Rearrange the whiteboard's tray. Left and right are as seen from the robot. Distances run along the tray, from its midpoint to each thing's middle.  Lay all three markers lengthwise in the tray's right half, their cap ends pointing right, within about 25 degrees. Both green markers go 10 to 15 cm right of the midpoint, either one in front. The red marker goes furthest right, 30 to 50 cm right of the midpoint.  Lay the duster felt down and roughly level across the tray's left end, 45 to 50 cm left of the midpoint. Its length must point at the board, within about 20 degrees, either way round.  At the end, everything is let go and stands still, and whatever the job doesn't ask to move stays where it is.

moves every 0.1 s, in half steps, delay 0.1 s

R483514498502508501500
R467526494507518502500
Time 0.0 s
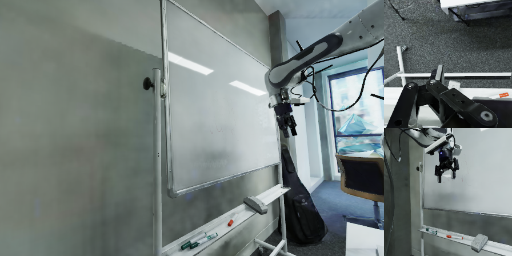C495 R622497444518598494422511439088e658422338

R444544491509526504500
R429556487512530505500
R422564485512532507500
R420566485513534509500
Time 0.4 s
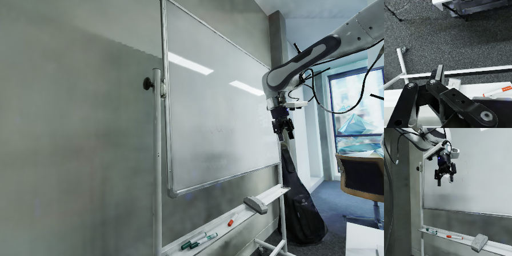C495 R615503443516599496416512448088e657422338

R422566485511534510500
R424564484511534510500
R424564484511534510500
R424564484511534510500
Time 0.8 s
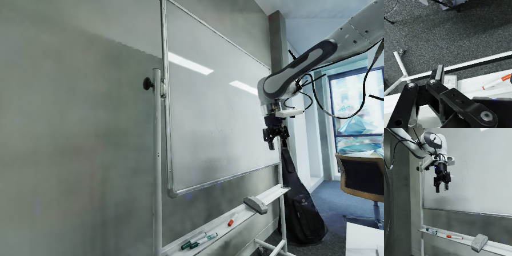C495 R603512441512599499408511462088e655421340

R422564485511536510500
R422562485509536510500
R422562485509536510500
R424564484509534512500
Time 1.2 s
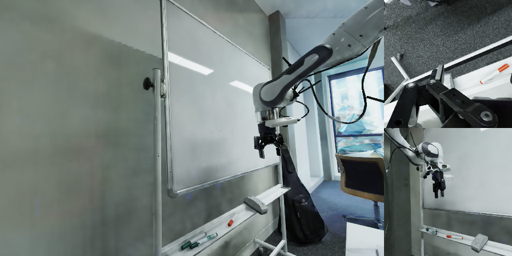C495 R592521439508600503403508478088e652420342

R424564484509534512500
R424564484507534513500
R424564484507534511500
R424564486505536511500
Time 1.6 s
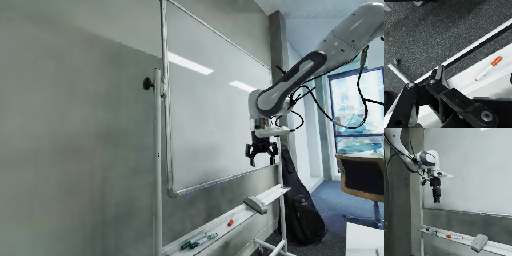C495 R580530437503600507400504493088e647420345

R422564487505536511500
R422564487505536513500
R422564485505534513500
R422566485505534513500
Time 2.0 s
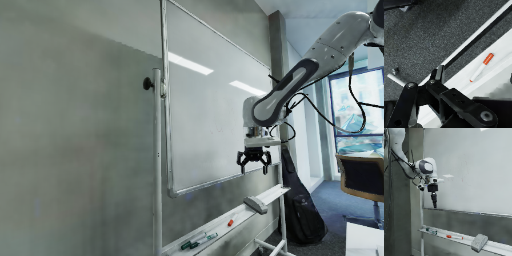C495 R569539435499599510400498509088e641419351

R422566485503534514500
R422566487503534514500
R425564488503534514500
R423564490503534512500
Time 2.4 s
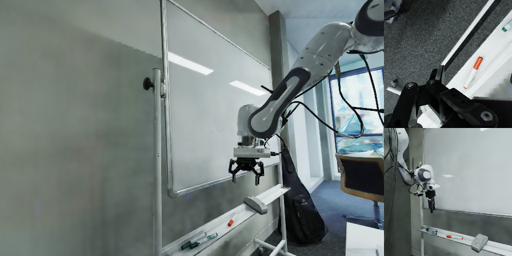C495 R557548433494599513404491525088e634420358

R421564491503534512500
R418562494503534512500
R416564494503534514500
R414564495503534514500
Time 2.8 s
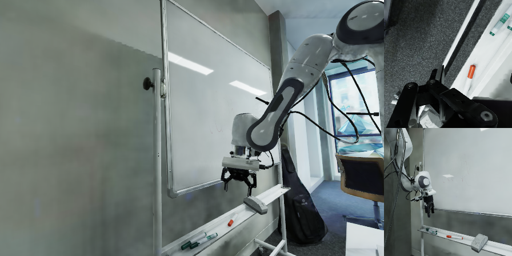C495 R547557430490598516410484540088e627422366

R414566495501534514500
R414566495501534514500
R415566497501534514500
R418564500501532514500
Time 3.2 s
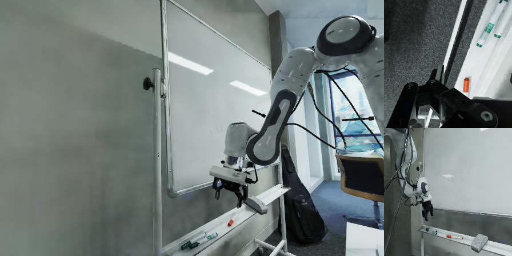C495 R536566428486597519418478553088e618427374

R437548504501524512500
R446542505501520510500
R452536506502518510500
R456532505502518510500
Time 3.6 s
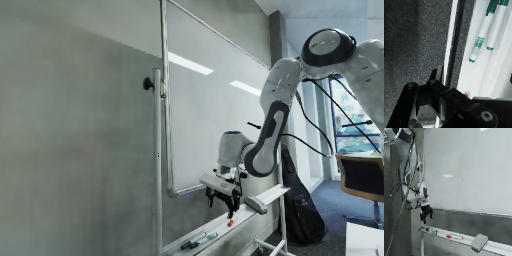C495 R527574426483596521426474562088e609432378

R460528504502516508500
R468520504501512506500
R473516507501512506500
R477514508501512506500
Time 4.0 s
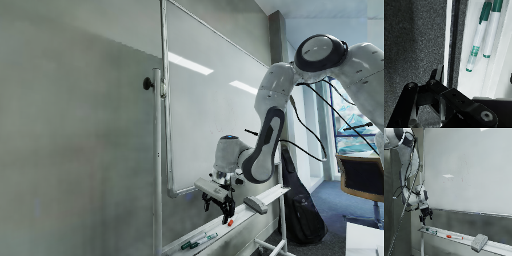C495 R522578426482596522432471567088e604435379

R479514505501512506500
R478514503501510506500
R478514503501510506500
R478514503501512506500
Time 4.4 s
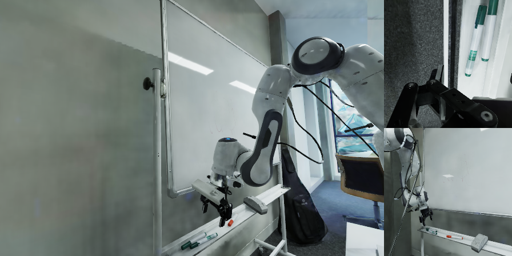C495 R519579426481595523436470571088e601437378

R485510506501508504500
R489506505500506502500
R491502506
R494500508
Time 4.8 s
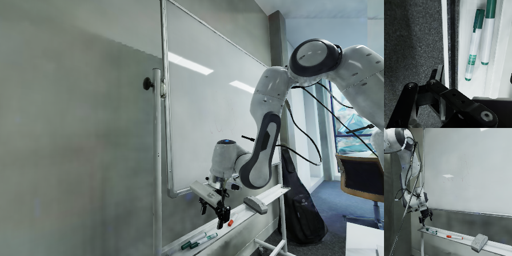C495 R518581425480595524438469572088e599438378

R495500505
R497500505
R499500504
hold
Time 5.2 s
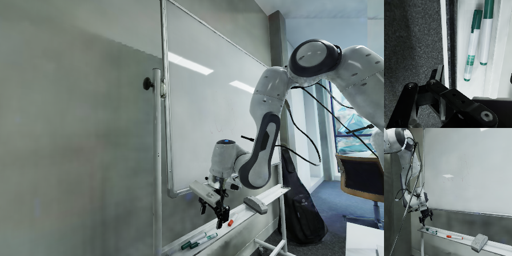C495 R517581426480595524439469573088e598438378

hold
hold
hold
hold
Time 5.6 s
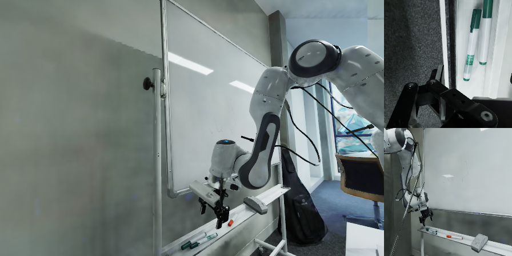C495 R517581426480595524440469573088e598438378

hold
R494522508497502497460
R485542516493504496460
R481566521490506492460
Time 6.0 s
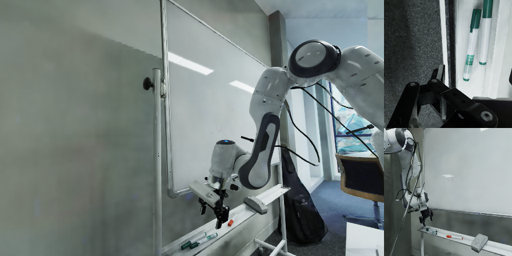C495 R517582427480595524440469573080e598439379

R477580524490506492460
R477584522492502494460
R478584518495500495470
R480566511495498497479
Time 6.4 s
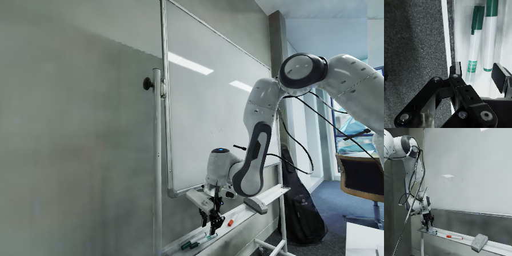C495 R515592430484596522442473577041e592446384

R484550508498498499489
R485534508
R487526507
R487524507
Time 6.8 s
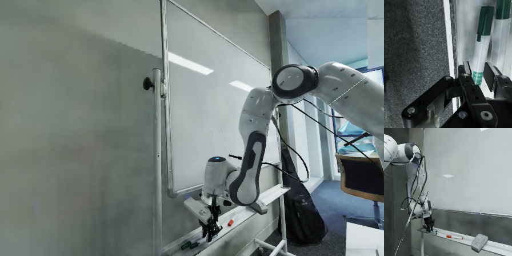C495 R514600431485597521442475577025e588452387

R489524505
R490518502
R492512500
R495512497
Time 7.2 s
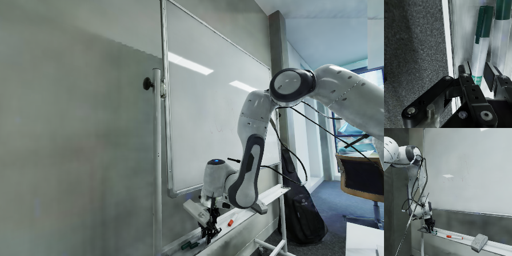C495 R513602433485597521442474577025e587454387

R497512497
R497512497
R499512496
R499512496498498499495
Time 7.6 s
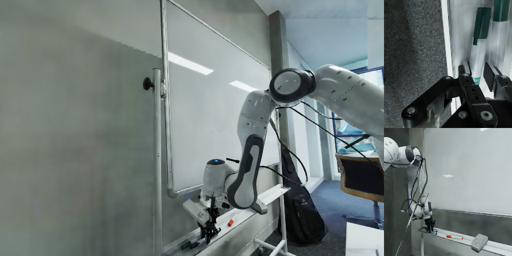C495 R512602433484597521441474577025e586454387

R501512496498498499495
R501512496498498499476
R501512496498500499480
R503500495498500499483
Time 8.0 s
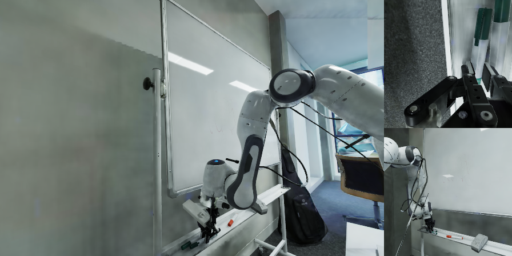C495 R512602433484597521441474576017e586455387

R506484492498500499484
R510460489499494496485
R514434488501486496484
R521400495502472493490
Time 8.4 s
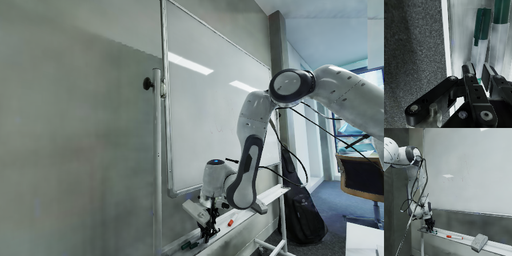C495 R511602432484597520439474575016e587454387

R532370502505460488490
R536382505506468490490
R538408503504480491490
R538440495502492493490
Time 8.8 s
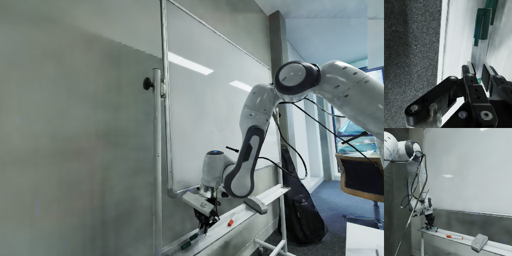C495 R510591434483597520428474564016e592449388

R532462488500496494490
R528470489
R525468492
R520466497
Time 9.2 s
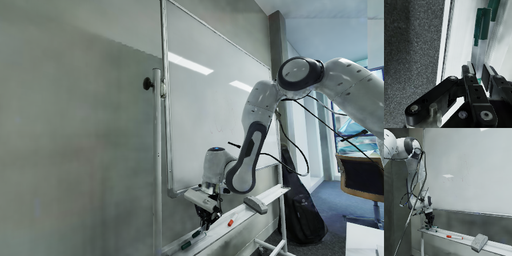C495 R513589432484597519426475563016e594446387

R513468503
R507476504
R502488501
hold
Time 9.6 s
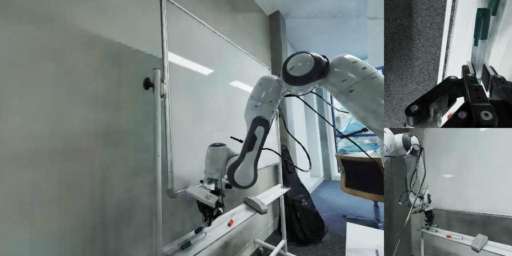C495 R515585432485597519426476562016e597443386

R496506501
R494508501
R494508501
R494508501
R494506501
R494506501
R495506503
R493506504
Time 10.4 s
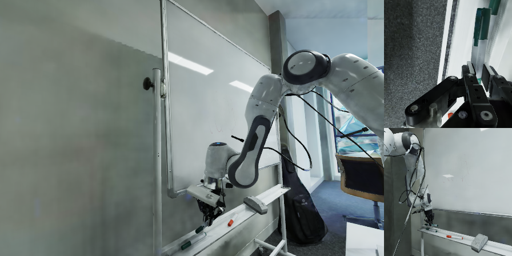C495 R516585432485597520425476562016e598442386

R493504504
R493502504
R493500504
R494500501
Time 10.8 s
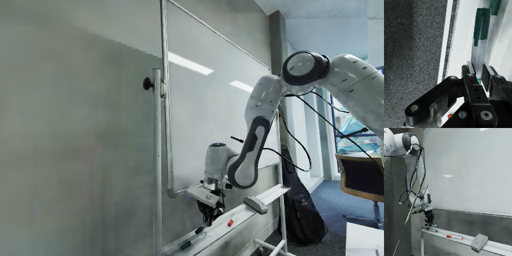C495 R515585432485597519425476562016e597443386

hold
hold
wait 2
R519492510504484499490
R538486521508468498490
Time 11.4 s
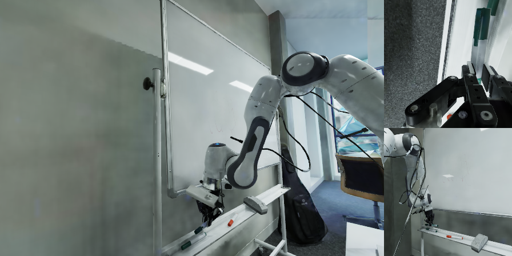C495 R515585433485597520425476562016e597443387

R565478535512454497490
R585470544514446497490
R599464547515444494490
R602458546517442494490
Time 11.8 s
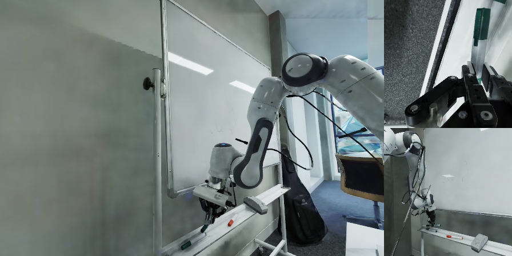C495 R520585438482596521415474545016e601442389

R601458542516442492490
R601460541516442492490
R599462541516442490490
R595466540516442490490
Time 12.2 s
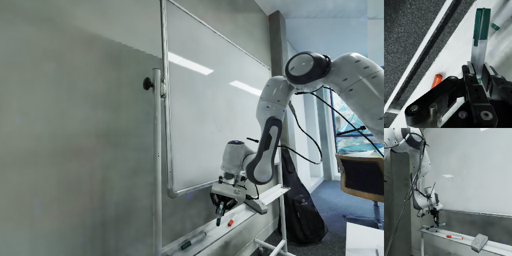C495 R533581447478595524405474518016e608439392

R591470543515442488490
R589472543515442488490
R588476546515442486490
R586478548515442486490
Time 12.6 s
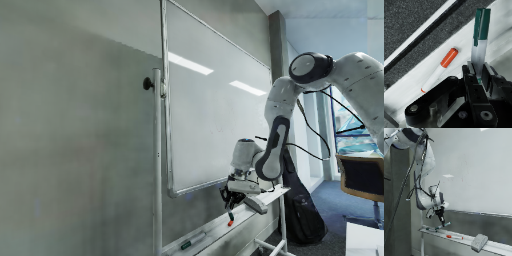C495 R545579456477594525403479491016e617437396

R585480551515442486490
R584482553515442486490
R584486553515440484490
R582492554515440484490
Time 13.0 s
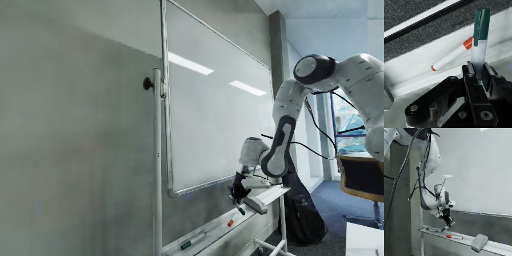C495 R556577465476594525408486464016e627437400

R582498554514442482490
R580502554514442482490
R577502559512446483490
R574502564510450483490
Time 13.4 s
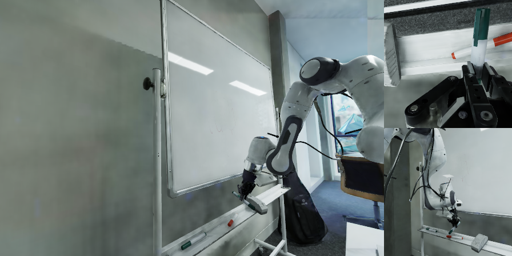C495 R568576474475593526420495440016e637438404

R572502566509456485490
R570502567509458485490
R570502567509458487490
R568502565507458488490
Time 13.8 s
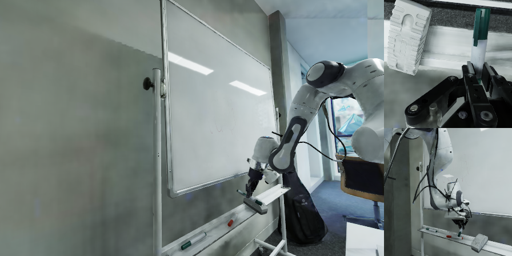C495 R579576484476593526434504425016e647440407

R570502565509452485490
R570502567511448485490
R569502567511444485490
R569502567511442485490
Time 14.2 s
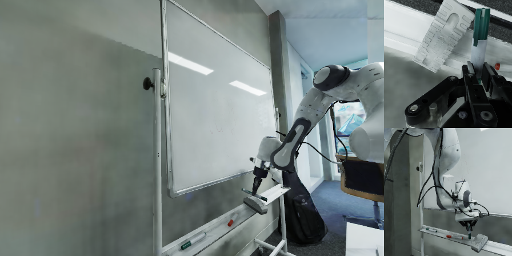C495 R590576493476594526452512413016e657444409

R569502567513442484490
R569502567513442484490
R569502567513442484490
R567502568513442484490
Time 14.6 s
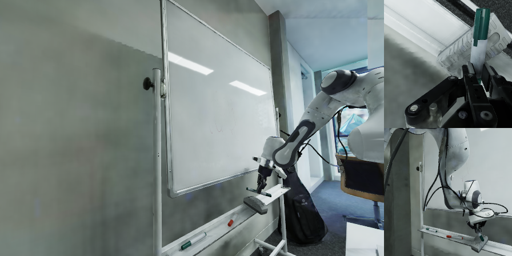C495 R601576503477594526477521405016e667449411

R565504568513440484490
R565506570513440486490
R563512571515440488490
R561516571518442491490
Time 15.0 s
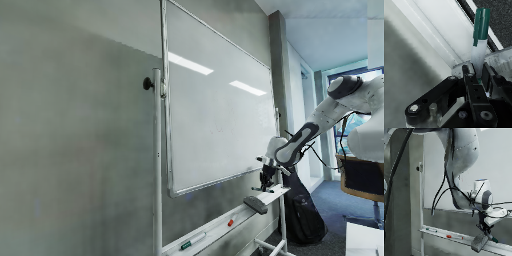C495 R611577513477594527505528404016e675456413

R553530571524444496490
R546542569529446501490
R526558563536450505490
R509568560542454510490
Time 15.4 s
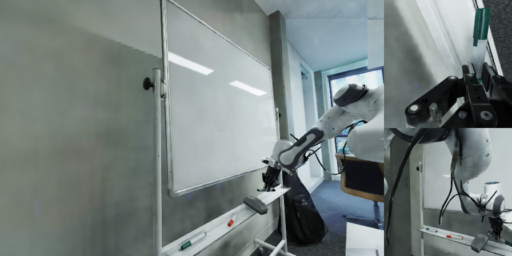C495 R621581522473591531530538413016e683466415

R496554542531466509490
R484554533527466501490
R477544531524466496490
R476534529523468492490
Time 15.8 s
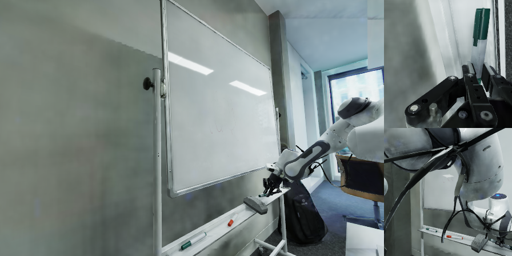C495 R621590527464585538543551426016e688479417

R478532526516474492490
R479528524513480493490
R483524521511486493490
R486518518511488493490
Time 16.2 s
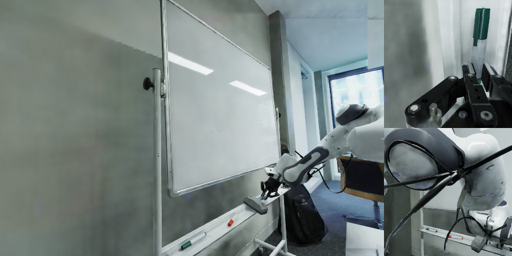C495 R618595530462584540552555434016e687485420

R491512515509490496490
R493510512507492496490
R495510512505494497490
R492512510505494497490
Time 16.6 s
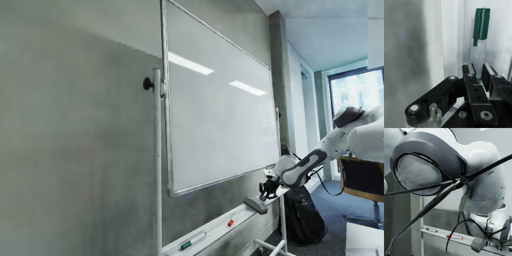C495 R616598531462583540554555436016e686488422

R490512511505496497490
R492508510506496499490
R496504507504496499490
R500500506
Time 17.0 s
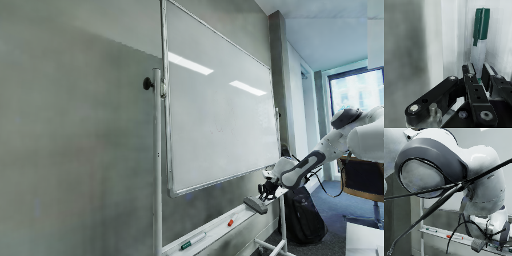C495 R614600531462583540555555437016e684489423

R501498506
R501498506
R501496504
R501498504
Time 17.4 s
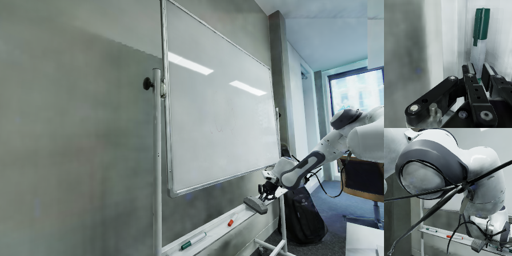C495 R614600532462583541555556437016e684489423

hold
hold
hold
hold
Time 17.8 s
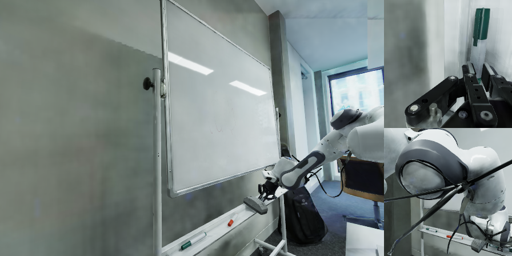C495 R614600532462583541556556439016e684489423

hold
R500500500500500500514
R498500499500500500506
R508480490500500500506
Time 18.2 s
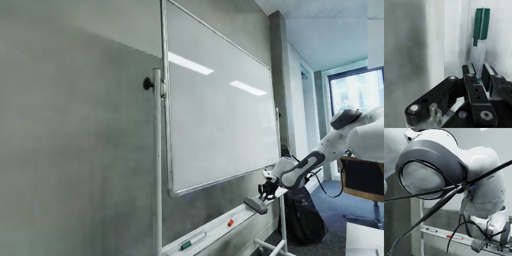C495 R614600532462583541556556439020e684489423

R517460479
R516440459492512502500
R513422437483522504500
R495420415472534503540
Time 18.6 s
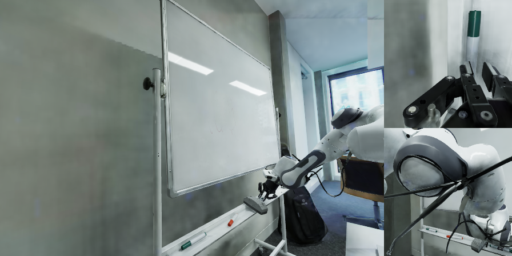C495 R615597532461582542553557438021e684486422

R477422403464542503540
R467432393461546500540
R464440389458548496540
R466450389459550494540
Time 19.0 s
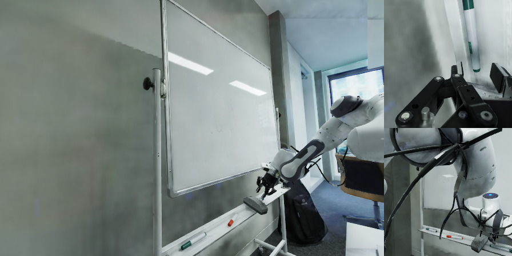C495 R609587524462585538537551422047e681473419

R469454392459552494536
R469462394464554495527
R469466394466556494518
R468474397470556495509
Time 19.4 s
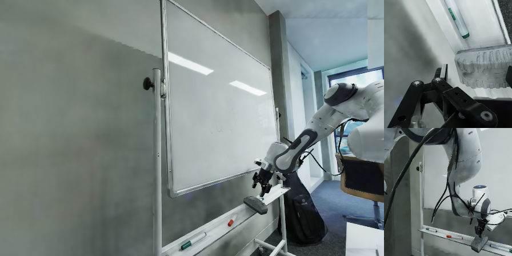C495 R600581512467589530515537408083e673460417

R466478397472558497500
R462480400475558498500
R460480405478558502500
R456482408480558503500
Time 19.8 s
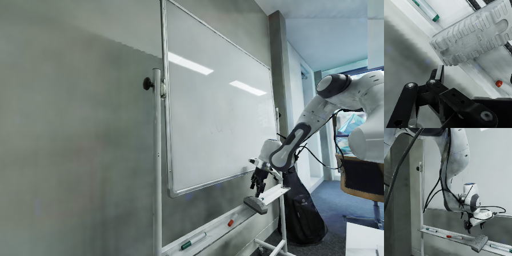C495 R590579501472592526489523403088e662450414

R455486410483560504500
R455488410483560506500
R453488411485560508500
R451488411487554505500
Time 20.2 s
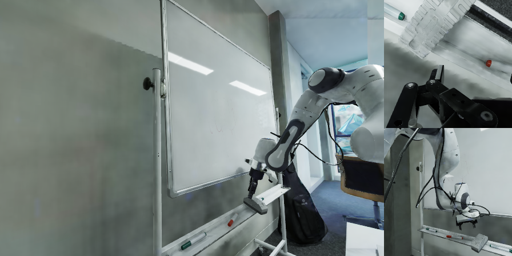C495 R580578490473593524462513408088e651444411

R451488411489548505500
R451488411488544503500
R451488411487548505500
R451490413485552508500
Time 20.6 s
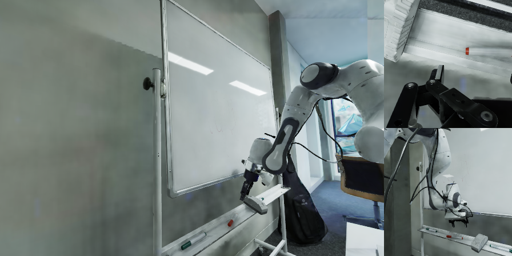C495 R569578480474593525442505419088e638440407

R451492413485556508500
R453494413484558510500
R451494411484558510500
R451494411484558510500
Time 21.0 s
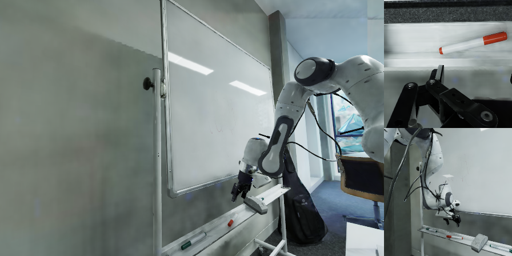C495 R558577470474593525423495437088e627437401

R453494411484558510500
R453496413484558510500
R453496413484558510500
R453500413484558510500
